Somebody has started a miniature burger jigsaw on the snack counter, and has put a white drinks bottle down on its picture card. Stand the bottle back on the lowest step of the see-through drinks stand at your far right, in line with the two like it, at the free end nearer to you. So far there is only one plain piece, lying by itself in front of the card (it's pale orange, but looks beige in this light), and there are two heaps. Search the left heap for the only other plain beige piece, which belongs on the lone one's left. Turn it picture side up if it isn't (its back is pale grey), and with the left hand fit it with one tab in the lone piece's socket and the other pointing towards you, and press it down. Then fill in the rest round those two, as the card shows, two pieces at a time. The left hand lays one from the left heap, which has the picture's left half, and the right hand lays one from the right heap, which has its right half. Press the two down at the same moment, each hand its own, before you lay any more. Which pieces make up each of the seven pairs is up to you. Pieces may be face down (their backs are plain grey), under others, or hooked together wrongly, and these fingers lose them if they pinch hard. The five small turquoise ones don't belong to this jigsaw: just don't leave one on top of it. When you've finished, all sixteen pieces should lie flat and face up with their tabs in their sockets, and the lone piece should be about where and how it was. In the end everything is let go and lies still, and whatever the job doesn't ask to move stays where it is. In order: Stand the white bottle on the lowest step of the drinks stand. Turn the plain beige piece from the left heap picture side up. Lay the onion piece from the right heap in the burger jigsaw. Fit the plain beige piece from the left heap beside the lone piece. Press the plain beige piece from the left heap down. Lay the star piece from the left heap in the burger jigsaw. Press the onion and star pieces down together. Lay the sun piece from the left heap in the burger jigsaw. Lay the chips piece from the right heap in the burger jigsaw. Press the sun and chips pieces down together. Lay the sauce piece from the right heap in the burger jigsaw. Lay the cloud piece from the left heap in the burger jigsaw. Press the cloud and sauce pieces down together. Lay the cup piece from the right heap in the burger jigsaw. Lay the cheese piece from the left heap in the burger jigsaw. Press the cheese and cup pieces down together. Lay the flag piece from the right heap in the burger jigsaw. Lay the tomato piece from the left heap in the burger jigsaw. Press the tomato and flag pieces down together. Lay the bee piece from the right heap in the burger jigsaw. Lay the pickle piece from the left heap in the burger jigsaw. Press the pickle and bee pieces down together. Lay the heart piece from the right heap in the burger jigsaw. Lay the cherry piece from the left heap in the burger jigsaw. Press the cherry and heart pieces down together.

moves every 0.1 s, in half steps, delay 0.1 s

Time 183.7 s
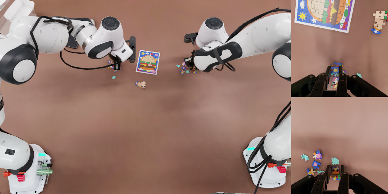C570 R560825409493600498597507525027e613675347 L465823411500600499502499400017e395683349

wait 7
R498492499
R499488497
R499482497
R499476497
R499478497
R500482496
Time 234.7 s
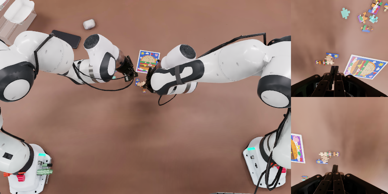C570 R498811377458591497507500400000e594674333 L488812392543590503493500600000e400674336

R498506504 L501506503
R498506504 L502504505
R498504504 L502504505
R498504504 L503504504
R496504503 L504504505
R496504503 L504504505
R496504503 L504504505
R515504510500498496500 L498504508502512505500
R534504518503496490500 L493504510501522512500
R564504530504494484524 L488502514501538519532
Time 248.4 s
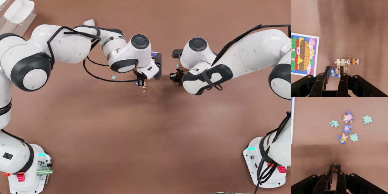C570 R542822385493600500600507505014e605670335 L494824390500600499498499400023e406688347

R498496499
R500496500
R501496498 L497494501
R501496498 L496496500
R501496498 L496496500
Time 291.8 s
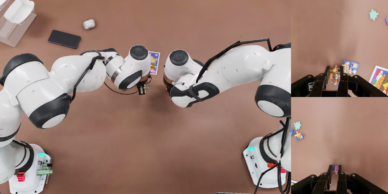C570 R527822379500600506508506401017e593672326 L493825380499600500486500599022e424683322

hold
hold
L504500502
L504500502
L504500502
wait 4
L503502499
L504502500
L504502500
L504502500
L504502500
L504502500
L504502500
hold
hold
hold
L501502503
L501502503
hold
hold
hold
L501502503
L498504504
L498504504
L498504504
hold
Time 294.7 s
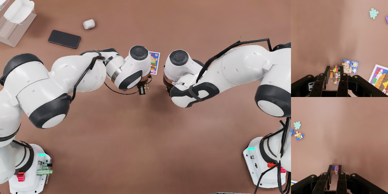C570 R527822379500600506508506401017e593672326 L494825380500600500486500599022e424683322

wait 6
L501500498
hold
hold
hold
hold
L500500500500500500507
L500500500500500500507
L500500500500500500507
hold
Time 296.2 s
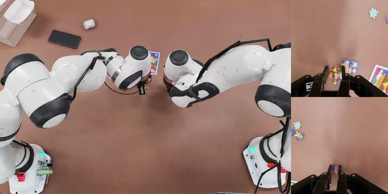C570 R527822379500600506508506401017e593672326 L494825380500600500486500599029e424683322

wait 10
L500490500
L500480500
L498480499
L495480497
L481472497501504480471
L472460497504506463471
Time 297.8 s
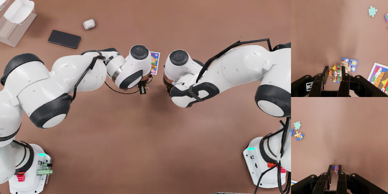C570 R527822379500600506508506401017e593672326 L495825381501600500486500599028e423682323

L450462491503510447472
L434464487502510458487
L425470483503510461500
L436470484504510468500
R469496499 L451482481504510471500
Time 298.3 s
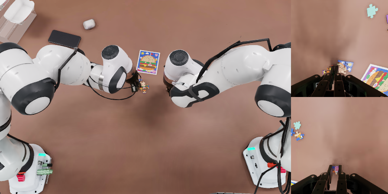C570 R527822379500600506508506401017e593672326 L491823383530595501490502599000e412678330

R440494497 L459494483503508477500
R396496494 L472498485503506486500e451498537
R364504491 L482504486503504495500
R367516490 L493506487
R381530493 L501504485
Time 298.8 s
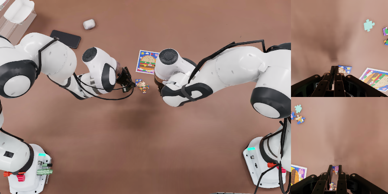C570 R514819377499600506509506401017e590675326 L485821382543590502492502600000e400677339

R423530500 L501502485
R459526505 L500502487
R483516507 L498502487
R495506504 L496502491
L496502495
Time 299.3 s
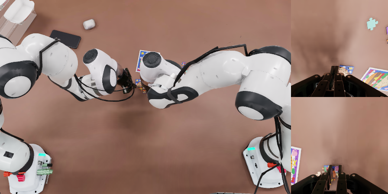C570 R502823377500600506510506401017e582681327 L486822381543590502493501600000e401677339

L496500500
hold
hold
hold
hold
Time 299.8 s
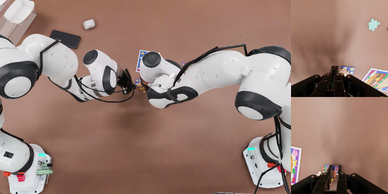C570 R502823377500600506508506401017e581681327 L486822380542591502494501600000e401677339

hold
hold
hold
hold
hold
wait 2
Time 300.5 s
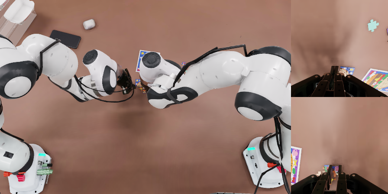C570 R502823377500600506509506401017e581681327 L485822381542591502494501600000e401677339

hold
R500502500
R500504500
R498506499
R498508499
R498508499
R498508499
R498508499
R498506499
R498506499
R497504501
R496502500
R495500502
R495500502
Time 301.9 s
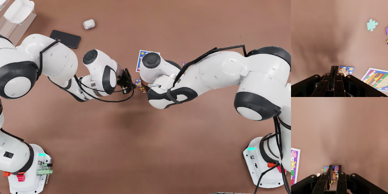C570 R502824377501600506509506401017e581682327 L485822381542591502494501600000e401677339

R495500502
hold
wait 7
R499500497500502500500
hold
hold
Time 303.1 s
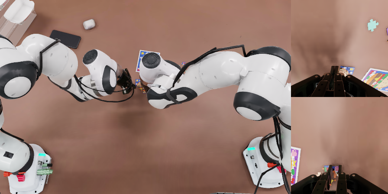C570 R502824377500600506508506401017e581682327 L485822381542591502494501600000e401677339

hold
hold
hold
hold
hold
R503500499
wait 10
R503500499
R505500498500502500500
R505500498
R504498497
R501498498
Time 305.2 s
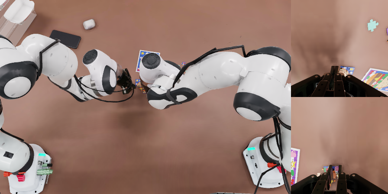C570 R502825377500600506507506400017e581682327 L485822381542591502494501600000e401677339

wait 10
R503496499499500502507
R503496499499500502507
R503496499500500500507
hold
hold
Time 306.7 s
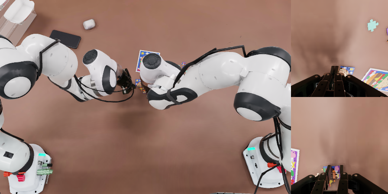C570 R502824377500600506506506400024e581682326 L485822381542591502494501600000e401677339

hold
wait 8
R500492500
R500482500
R500482500
R499484502500498500500
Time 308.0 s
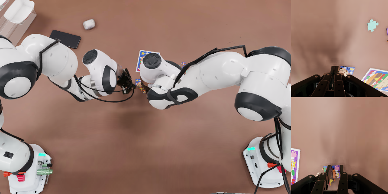C570 R502823377500600506506506400024e581681326 L485822381542591502494501600000e401677338

R499478502501498519476 L521496502
R497474501501500537476 L543492505
R496478500503500558477 L562496508
R502486496500498564493 L578500510
R511488501504500552500 L564504507
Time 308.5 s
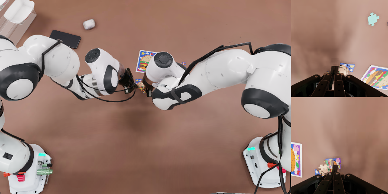C570 R499820377481598507504508400000e586678329 L489821381542591501494501600000e403677337

R511498506503500538500 L544510507
R502504508502502530500 L526516507
R491508504502500522500 L516520508
R485512503501502514500 L513520509
R483512502500502509500 L516518508
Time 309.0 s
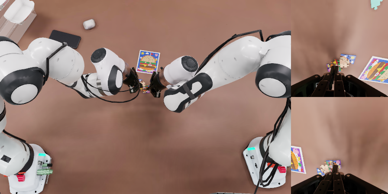C570 R503819377460591508503510401000e596678340 L494819381542591502494501600000e406677336

R479506500501502507500 L517518507
R478502502501500507500 L514514503
R479500505 L511510501
R486502506 L504504502
R489504508
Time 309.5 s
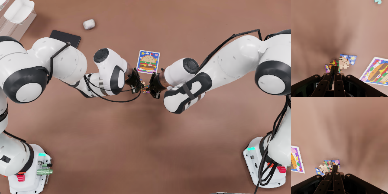C570 R501820376458590508502510401000e596679343 L496822381542591501494502600000e408679337

R491504509 L496494503
R492502507 L496494503
R492500502 L496494503
R496500498 L496496500
L496496498
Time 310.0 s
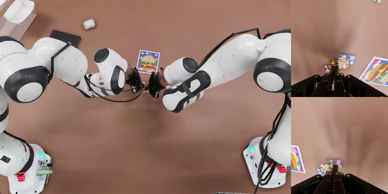C570 R500821378457590508502510401000e596681344 L496822382542591502494501600000e408680337

L496496498
L497496496
L497496496
L497496496
L497496496
L497496496
L496496495
L496496495
R504502497 L496500495
R504506497 L496504495
R505508498 L497508496
R505512498 L500510496
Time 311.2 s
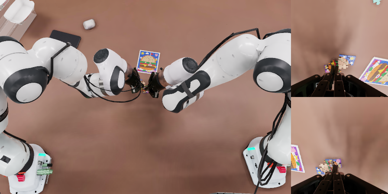C570 R500821377457590508502510401000e595681345 L495822382542591502494501600000e408679337

R505514498 L500512496
R505516498 L502514496
R505518498 L502516496
R503518499 L502518496
R504518497499500497500 L498522495
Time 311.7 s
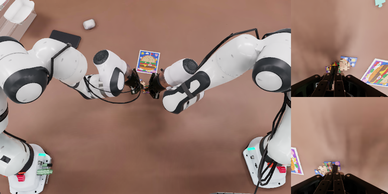C570 R501822377457590508502510401000e595682345 L495823381541591502494500600000e408679337

R505518496 L495524493496500498500
R506516497 L490526493
R507516495497500496500 L489526494494500499500
R506514497 L494524499
R506514497 L499520502
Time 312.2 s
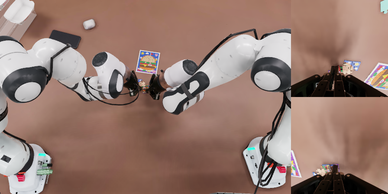C570 R501824376457590508502510400000e595682346 L493824379541591502494501600000e407679337

R506514497 L504518502
R506514497 L505518503
R506514497 L505518503
R506514497 L505518503
R503500499498500499500 L511504506498502495500
R502488501500500500500 L517486511
R501476503 L521472516
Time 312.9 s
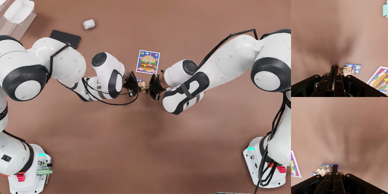C570 R501824376458590508502510400000e594682345 L492825379541591501494502600000e407680338

R499464506 L525462518
R497458505 L517460511501500498500
R498452504496498500500 L505460507
R498446504493496501500 L495454502
R498440504489496499500 L488448498
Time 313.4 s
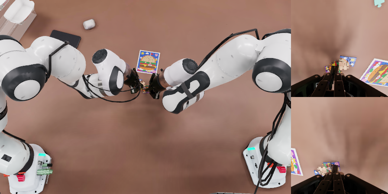C570 R501822376458590507502509400000e596681345 L495822382543590502494501600000e406679338

R499436506488494501500 L481444497
R498436508488494501500 L474442493501498503500
R496440507491494500500 L473446490
R497448505491494500500 L473450488
R498458504494496499500 L478462486
